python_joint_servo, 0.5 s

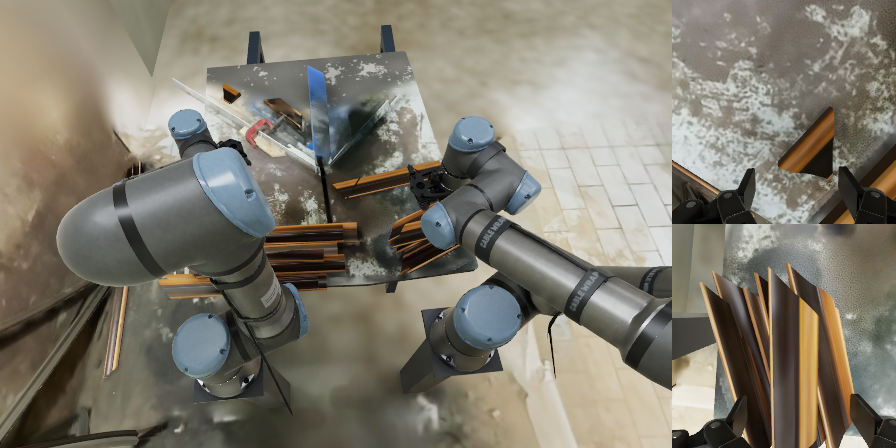R joints -60 -62 -143 -65 90 -70, 287 -267 118, 0 0 -100, 99 16 0, 87. L joints -70 -93 -130 -46 90 71, 429 291 59, 0 -1 -100, -79 -62 1, 73. Camera -186 19 1003, 47 -3 -88, -9 -100 -2
right.servo_j([-1.042, -1.080, -2.494, -1.141, 1.571, -1.213])
right.gripper.move(0.087)
left.servo_j([-1.223, -1.629, -2.277, -0.808, 1.569, 1.246])
left.gripper.move(0.073)

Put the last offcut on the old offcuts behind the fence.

left.servo_j([-1.218, -1.601, -2.322, -0.791, 1.569, 1.216])
